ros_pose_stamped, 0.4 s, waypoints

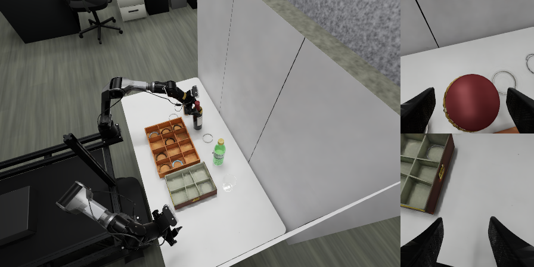R 213 -376 206, 58 16 -79, 26 -97 -1, 50. L 516 180 185, 57 -14 -81, -23 -97 1, 80. Camera 246 -579 1133, 20 52 -83, 93 -36 0
right_pose: {position: {x: 0.2132, y: -0.3765, z: 0.2058}, orientation: {x: -0.939, y: -0.124, z: -0.317, w: 0.045}}
right_gripper: {position: 0.0499}
left_pose: {position: {x: 0.5158, y: 0.1803, z: 0.1852}, orientation: {x: 0.944, y: -0.110, z: 0.309, w: 0.040}}
left_gripper: {position: 0.0796}

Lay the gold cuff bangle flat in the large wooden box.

right_gripper: {position: 0.0504}
left_pose: {position: {x: 0.5150, y: 0.1806, z: 0.1854}, orientation: {x: 0.945, y: -0.110, z: 0.307, w: 0.039}}
left_gripper: {position: 0.0657}
